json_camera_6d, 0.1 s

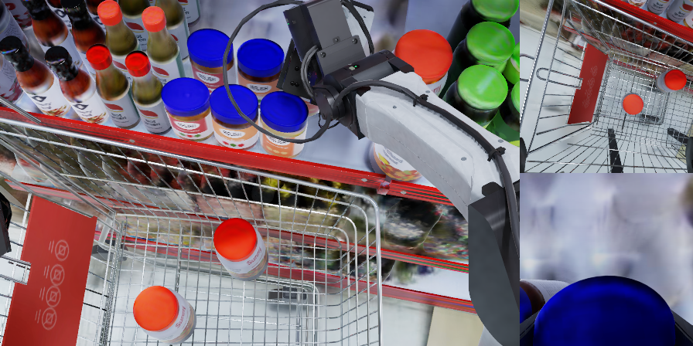R 84 -143 822, -2 -27 96, 96 28 10, 66. L -286 43 535, -7 -6 100, 98 -19 6, 98. Camera 802, 0 -38 -92
{"right": {"position": [0.084, -0.143, 0.822], "rotation": [0.292, -0.922, -0.255, 0.956, 0.277, 0.096], "gripper": 0.066}, "left": {"position": [-0.286, 0.043, 0.535], "rotation": [-0.187, -0.980, -0.069, 0.980, -0.191, 0.056], "gripper": 0.098}}

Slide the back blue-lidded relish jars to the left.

{"right": {"position": [0.043, -0.164, 0.804], "rotation": [0.350, -0.891, -0.289, 0.933, 0.306, 0.188], "gripper": 0.054}, "left": {"position": [-0.286, 0.043, 0.535], "rotation": [-0.187, -0.980, -0.069, 0.980, -0.191, 0.056], "gripper": 0.098}}
